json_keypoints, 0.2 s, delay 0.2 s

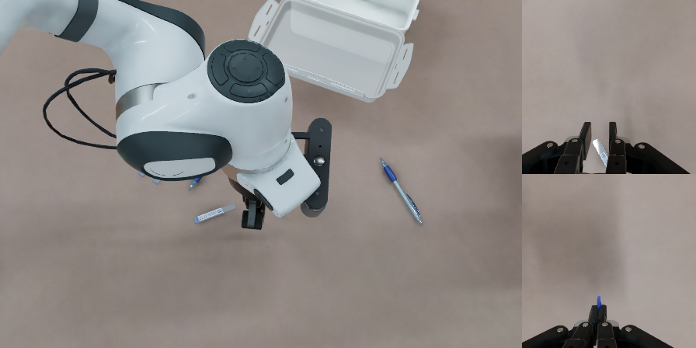R 436 -538 78, 0 0 -100, 100 2 0, 3. L 304 -7 62, 4 -4 -100, -99 10 -5, 23. Camera 0 -3 799, 43 -1 -90, 0 -100 1
{"right": {"points": [436.7, -538.4, 197.9, 424.8, -538.3, 77.9, 448.1, -537.8, 77.9]}, "left": {"points": [298.9, -2.2, 182.2, 282.5, -4.3, 61.4, 325.4, -8.8, 63.4]}}

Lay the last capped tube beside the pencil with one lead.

{"right": {"points": [436.6, -538.3, 197.9, 426.5, -538.3, 77.9, 446.5, -537.8, 77.9]}, "left": {"points": [296.4, 53.3, 190.7, 278.9, 48.0, 70.1, 321.3, 55.9, 71.4]}}
